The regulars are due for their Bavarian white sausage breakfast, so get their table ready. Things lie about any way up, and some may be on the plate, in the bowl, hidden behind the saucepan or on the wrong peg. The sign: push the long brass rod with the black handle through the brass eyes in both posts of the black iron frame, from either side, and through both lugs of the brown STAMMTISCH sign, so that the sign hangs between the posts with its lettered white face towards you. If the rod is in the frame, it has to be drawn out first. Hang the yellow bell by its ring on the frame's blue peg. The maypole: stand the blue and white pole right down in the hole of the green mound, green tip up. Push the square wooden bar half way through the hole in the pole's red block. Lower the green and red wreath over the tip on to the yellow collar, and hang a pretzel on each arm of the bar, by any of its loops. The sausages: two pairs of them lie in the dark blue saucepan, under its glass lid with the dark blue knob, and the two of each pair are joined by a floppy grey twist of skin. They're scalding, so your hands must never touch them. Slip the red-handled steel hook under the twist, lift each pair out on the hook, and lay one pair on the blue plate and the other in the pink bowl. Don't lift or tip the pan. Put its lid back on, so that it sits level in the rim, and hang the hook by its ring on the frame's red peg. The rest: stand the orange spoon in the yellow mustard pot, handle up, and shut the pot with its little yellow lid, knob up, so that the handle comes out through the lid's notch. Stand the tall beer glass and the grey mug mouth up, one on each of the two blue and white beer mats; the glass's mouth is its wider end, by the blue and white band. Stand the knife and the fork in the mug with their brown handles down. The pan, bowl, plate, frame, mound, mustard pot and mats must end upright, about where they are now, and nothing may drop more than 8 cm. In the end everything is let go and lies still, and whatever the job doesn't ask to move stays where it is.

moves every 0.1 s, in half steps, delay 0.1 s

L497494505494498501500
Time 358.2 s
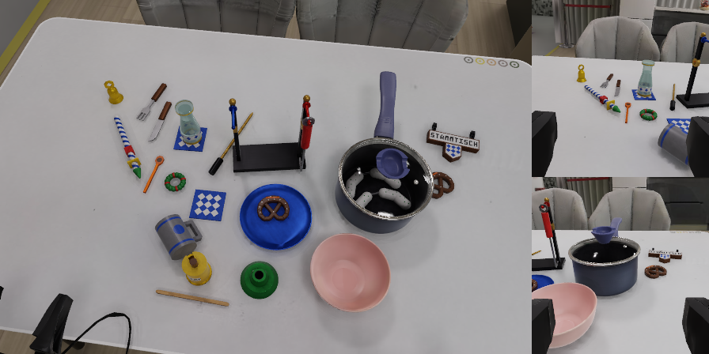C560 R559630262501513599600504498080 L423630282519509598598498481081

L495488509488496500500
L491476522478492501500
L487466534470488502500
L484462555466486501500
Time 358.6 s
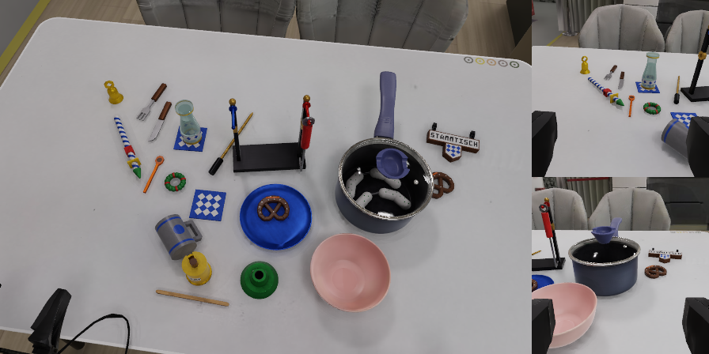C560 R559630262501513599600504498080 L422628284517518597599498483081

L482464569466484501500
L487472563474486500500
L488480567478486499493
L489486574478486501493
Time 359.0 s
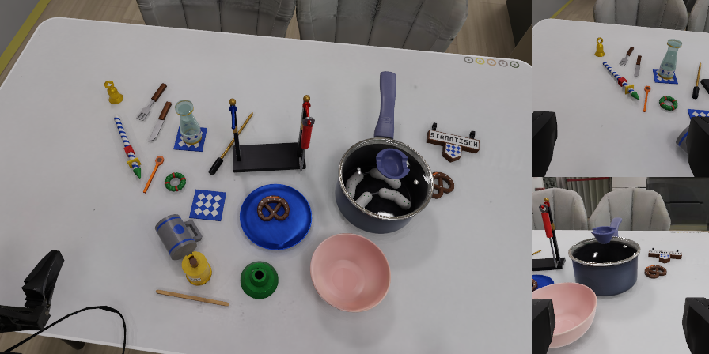C560 R559630262501513599600504498080 L420623294509535593600497491079

L486488583478484501500
L490488558486486502500
L492492558490486501494
L490496568488486502494
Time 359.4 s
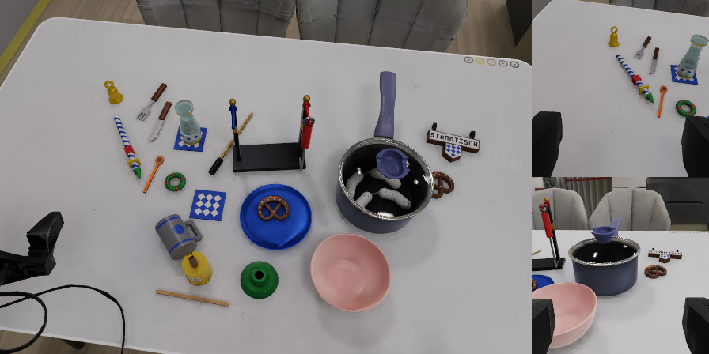C560 R559630262501513599600504498080 L418622306502546589600497499073

L486494581488484502500
L488494558492488503500
L482496557492486503495
L479496564495484505495
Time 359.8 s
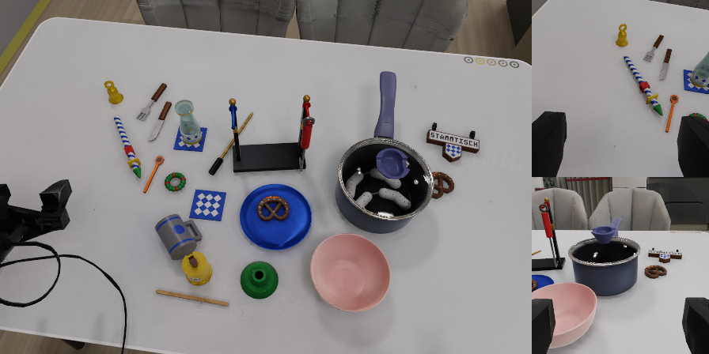C560 R559630262501513599600504498080 L417624318497553585600498505068

L477496576493482505500
L478494554497484505500
L475492552499484506495
L472492559499482508495
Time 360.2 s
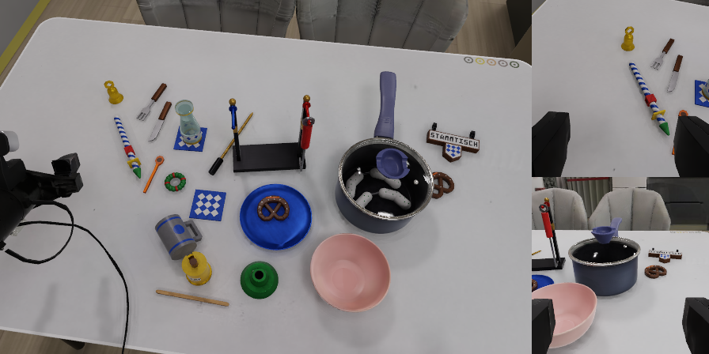C560 R559630262501513599600504498080 L417626330493556582599498510063

L468492573499478508500
L469486551501482508500
L469484551503480510495
L466482558505478509495
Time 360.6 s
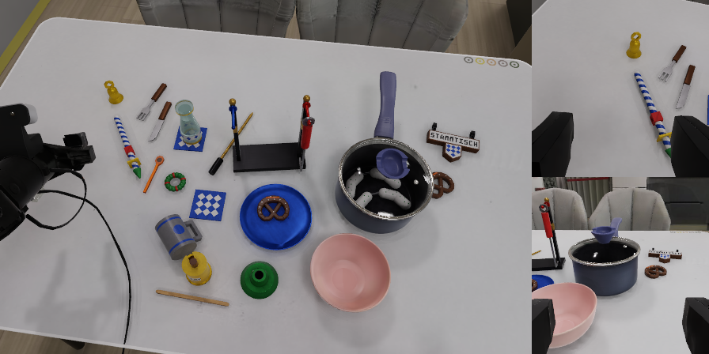C560 R559630262501513599600504498080 L416630342488558580599499515058

L464480570508476511500
L467472547508480511500
L465470548512478510494
L464468556514476512494
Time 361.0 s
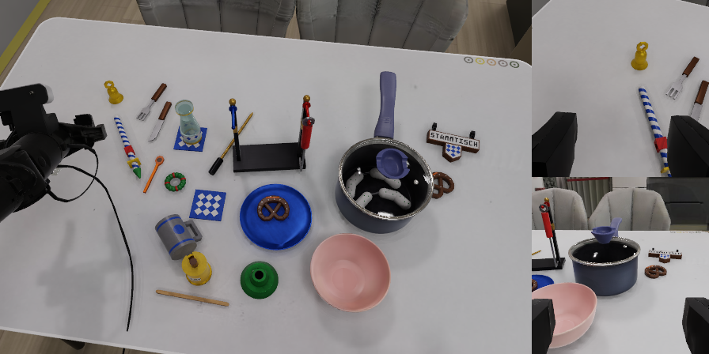C560 R559630262501513599600504498080 L415634354483559579598500521054

L462468568516474512500
L465458548514478512500
L460452546516476514500
L458446555520474515500
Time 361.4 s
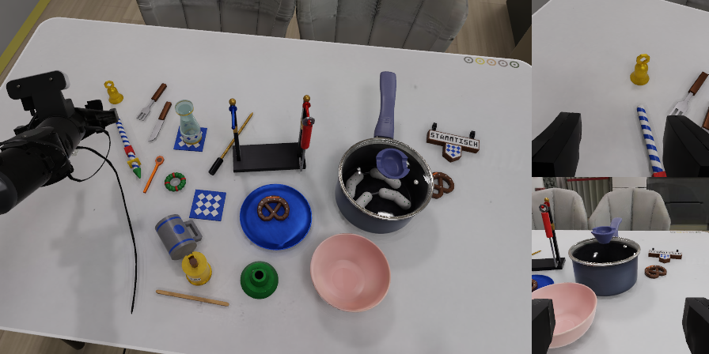C560 R559630262501513599600504498080 L415640366479558579597500525050

L457446567522470515500
L458438545520474515500
L458432545522474515500
L455426553527472516500
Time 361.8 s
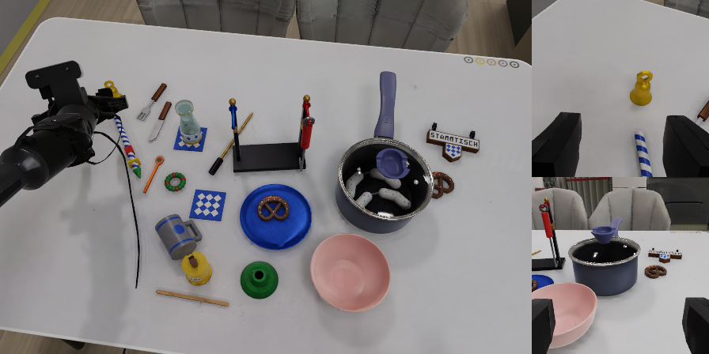C560 R559630262501513599600504498080 L414645377474555579595501531050

L454424559529470518500
L456416533525474517500
L459410524525476517500
L459402524526476514500
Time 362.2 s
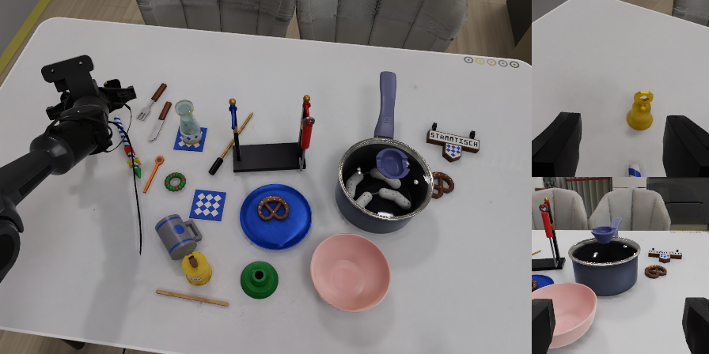C560 R559630262501513599600504498080 L414650387468551580593502536050

L459400526528476514500
L459398522526476514500
L459392510524478515500
L460386504524478515500
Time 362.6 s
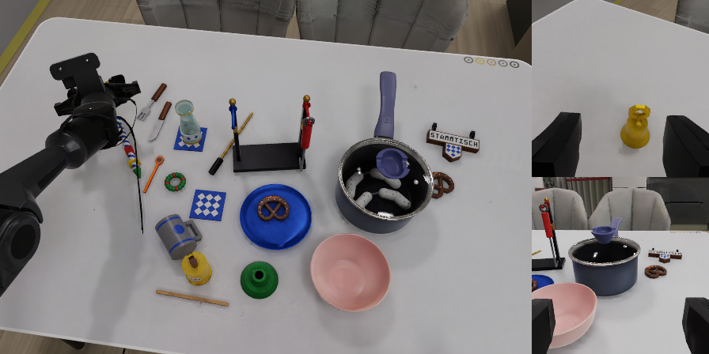C560 R559630262501513599600504498080 L413653393466548581592501538050

L460384504524478515500
L460384504524478515500
L460384504524478515500
L462382502524478515500
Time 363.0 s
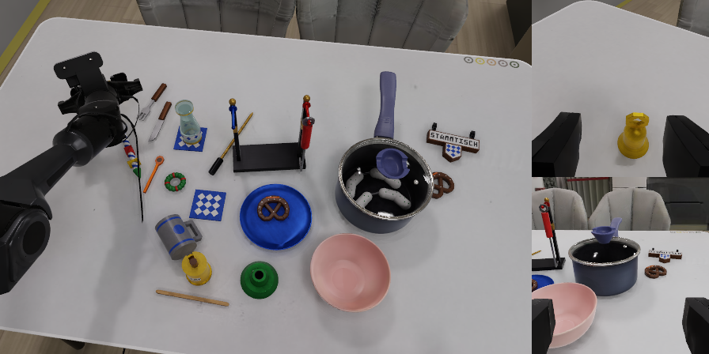C560 R559630262501513599600504498080 L413655396464547581592501540050

L462378500524478515500
L464376499524480515500
L463376495524480513500
L464374491522480513500
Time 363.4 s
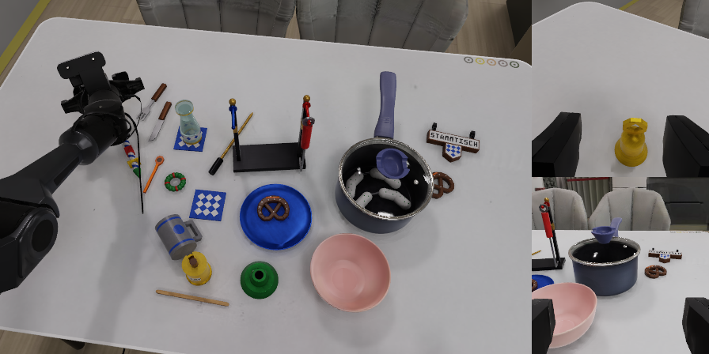C560 R559630262501513599600504498080 L413656398463545581591501541050

L462372487522480513500
L462370487522480513500
L462372487522480513500
L464372487522482513500
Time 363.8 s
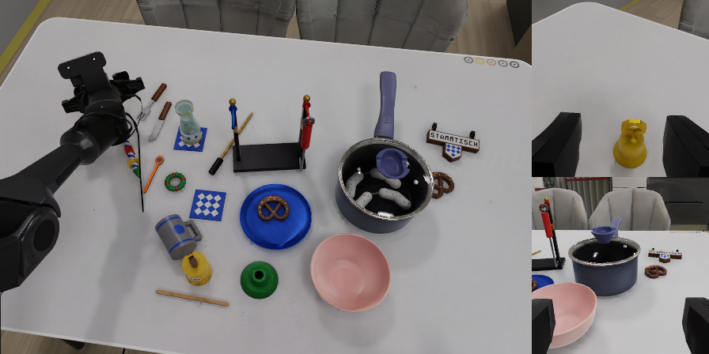C560 R559630262501513599600504498080 L412656398463545581591501541050

L466380487520482511500
L470398488518484510500
L474432488511486506500
L480462491507490505500
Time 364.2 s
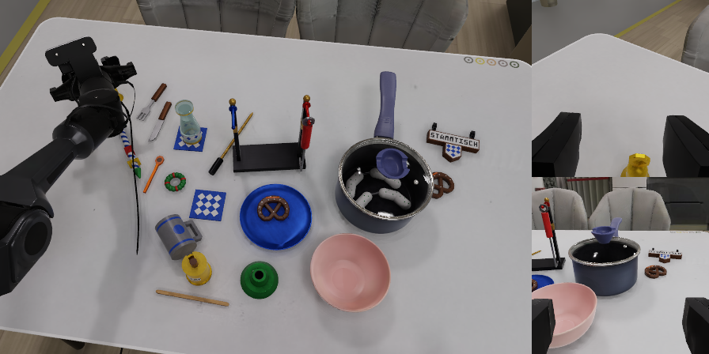C560 R559630262501513599600504498080 L410644398457537582589501546050

L487486494503494504500
L493498497
hold
hold
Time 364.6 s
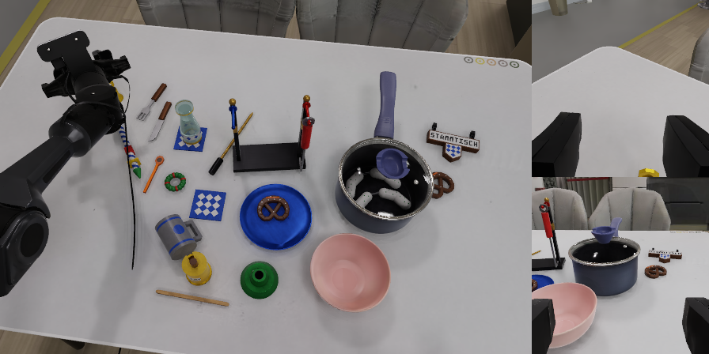C560 R559630262501513599600504498080 L408640397454535582587501549050

hold
L510526497496504499500
L518550495491506495500
L525574492487508494500
L531588493483510492500
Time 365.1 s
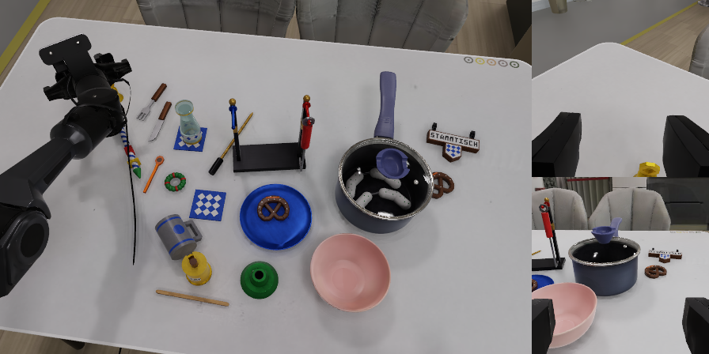C560 R559630262501513599600504498080 L409643396455536582588501548050

L533602491481512493500
L531608489480512491500
L527602490482510490500
L525592490483508492500
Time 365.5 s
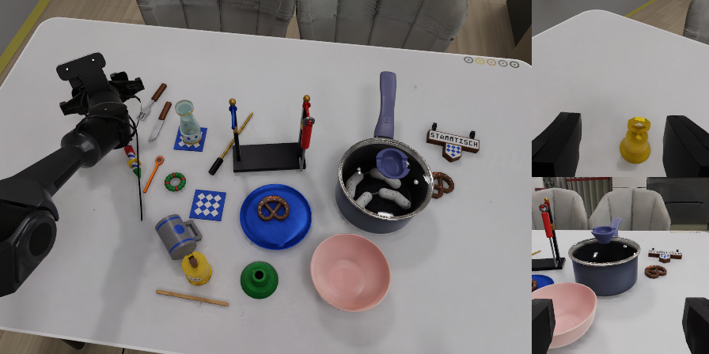C560 R559630262501513599600504498080 L413655395460544581590502543050

L513568506489506496500
L501552522493504497500
L491540534495502497500
L487532536
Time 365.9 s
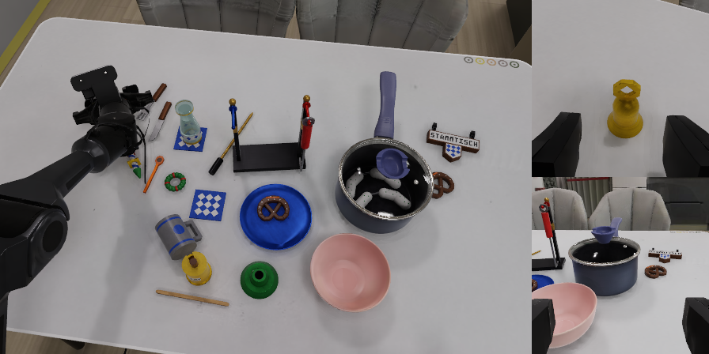C560 R559630262501513599600504498080 L416664396464548580592503540050

L480530531
L481526525497498494500
L486522516497500494500
L490518516499500494500
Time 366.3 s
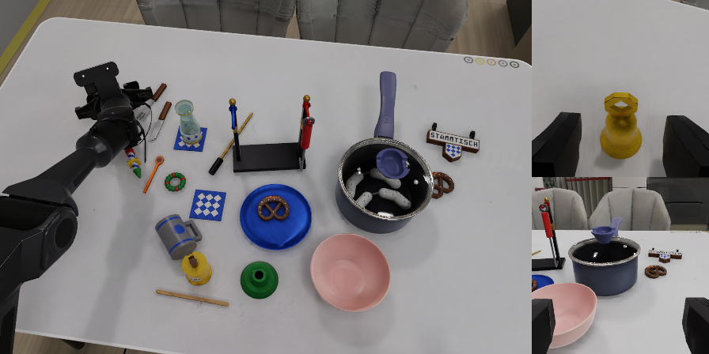C560 R559630262501513599600504498080 L414667401464548580592503540050

L492516517499502494500
L495516519499502494500
L495514519499502494500
L496512515499502494500
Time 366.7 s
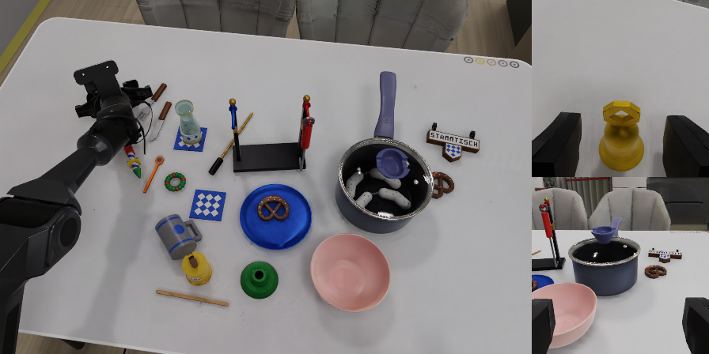C560 R559630262501513599600504498080 L413668404463548580592503540050

L496512511499502494500
L496510511501502494500
L495508509501502494500
L497506507501502494500
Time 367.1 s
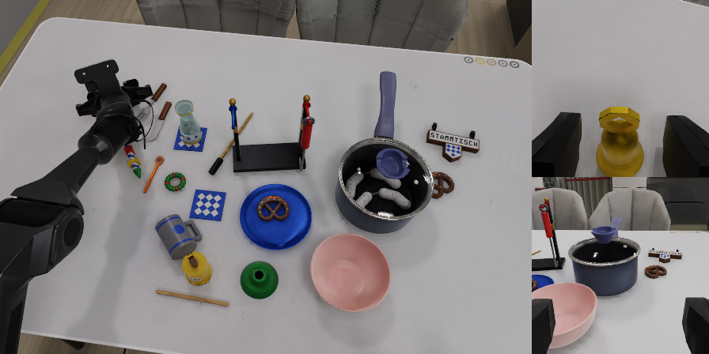C560 R559630262501513599600504498080 L412669405464548580592503540050

L499506506501502494500
L501504506501504494500
L501504506501504494460
L501504504499502496460
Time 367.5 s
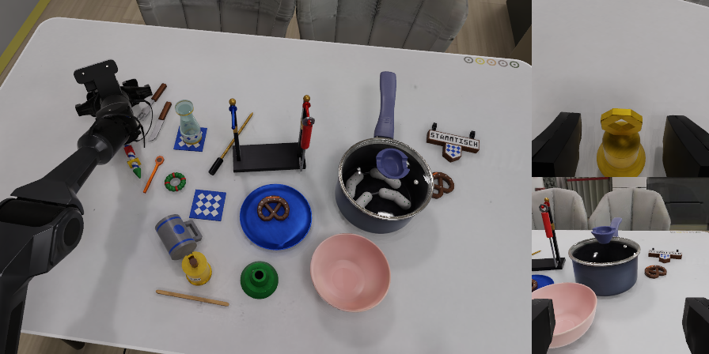C560 R559630262501513599600504498080 L412669405464548580592503540042

L502504502499500496467
L502504502500500498480
L502502500500502498480
L502504500500502500480
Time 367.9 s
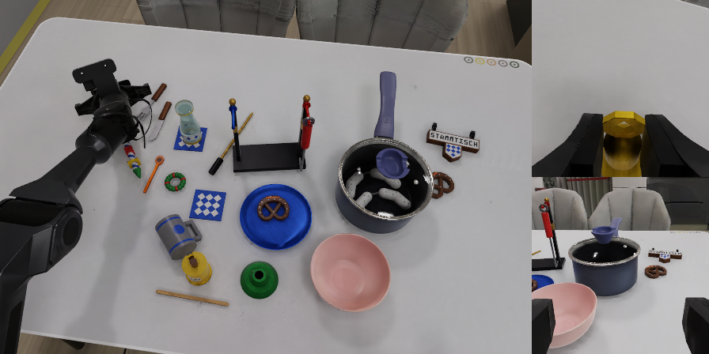C560 R559630262501513599600504498080 L412670406465549580592501539022

hold
hold
hold
hold
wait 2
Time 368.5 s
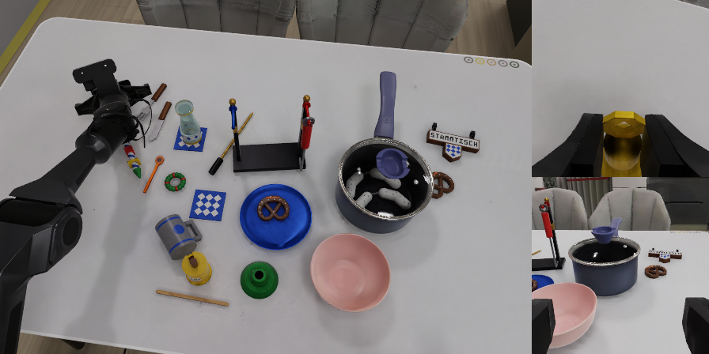C560 R559630262501513599600504498080 L412670406465548580592501539022

hold
R503498506496502501500 L500490498
R504496514494502501500 L500476500
R510492529488506500500 L502462502
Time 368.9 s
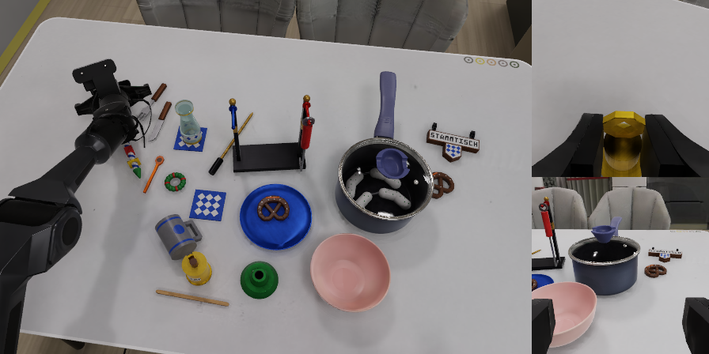C560 R559630262501515599600504498080 L412670406466549580592501539022

R514480540486508500500 L504450501502500498490
R521468562484510500500 L509448493502500500490
R526462577482512501500 L514446484
R519466560490508499500 L514456486
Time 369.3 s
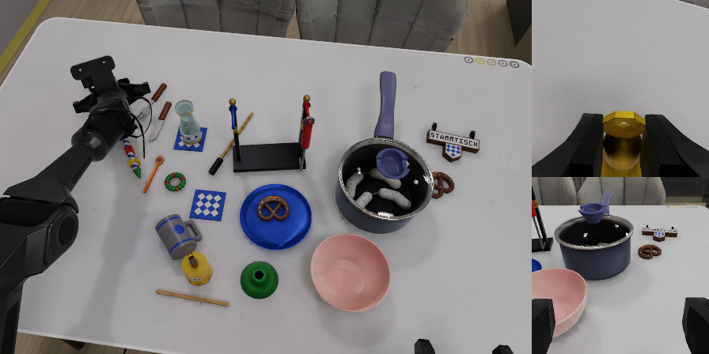C560 R562632268505529596600504493080 L412667404466551579592501538022

R521472564492508499500 L523458474502502502490
R525480573488508500500 L533454463
R528478579486510500500 L536452458500504502490
R531476584488510500494 L541446451
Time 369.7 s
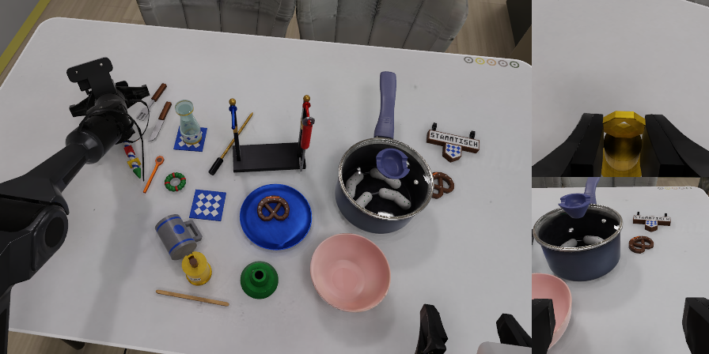C560 R565632278509540591599504488080 L414664399466552578592502538022

R533480586488508500494 L544446443500504502490
R535484590486508500500 L545448437501502504490
R526482565494506499500 L534460457
R525484563492506499500 L536466456501500506490
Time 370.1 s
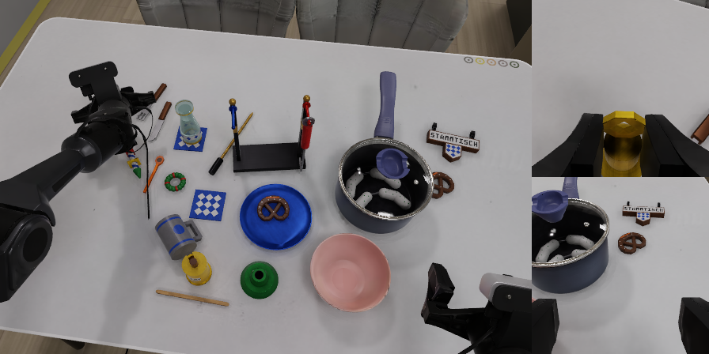C560 R570633291513550585599503484075 L421658389469554578594502535022

R528486569490506499500 L539470448
R534486582488506500500 L546470439499500506490
R525484559492506499500 L536474456501500506490
R527482559492506501493 L538478456501502506490
